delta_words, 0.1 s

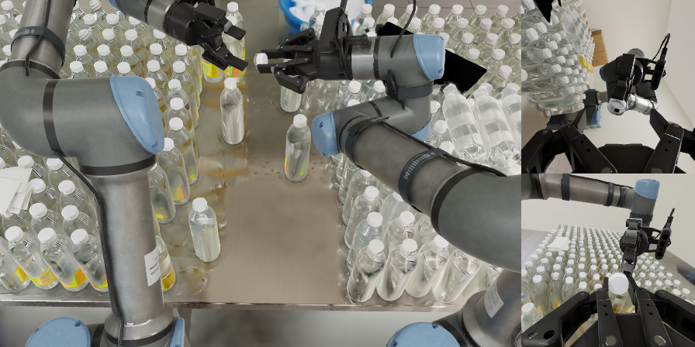R 11 650 749, -92 28 29, 23 -22 95, 29. L -30 651 774, 85 8 -53, -2 -98 -18, 88. Camera 1077, 0 80 59, 100 0 0

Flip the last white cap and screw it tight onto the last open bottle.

R right 1 up 7 tipaway 3 ccw 7 tipright 9 close 29 L left 7 up 7 away 3 tipaway 10 cw 1 tipright 1
